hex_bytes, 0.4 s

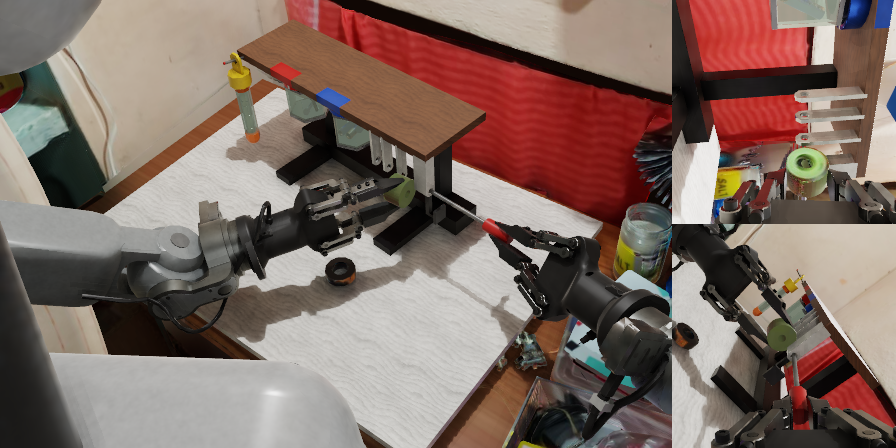R 111 577 552, -50 16 85, 45 -79 41, 15. L 5 580 630, 96 -10 25, -8 -99 -8, 35. Camera 736, -8 70 71, 99 12 0

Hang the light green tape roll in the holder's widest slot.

800800800800800800FFF84280281E7D669B7E3B05
